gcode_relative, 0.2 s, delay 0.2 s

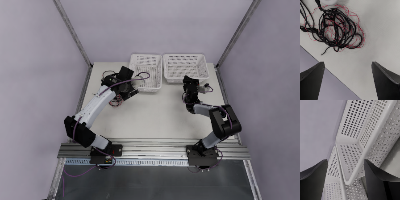R 448 -231 176, 95 -29 -14, -23 -34 -91, 57. L 316 192 236, 54 -8 -84, -75 -50 -43, 70. Camera -174 28 972, 50 0 -87, 1 -100 0

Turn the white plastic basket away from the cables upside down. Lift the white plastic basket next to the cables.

T1 G91 G1 X-2.3 Y0.7 Z-19.1 A4.5 B-2.2 C-1.5 S56.0
T2 G91 G1 X12.7 Y-14.7 Z-14.5 A3.8 B1.1 C-3.9 S70.0
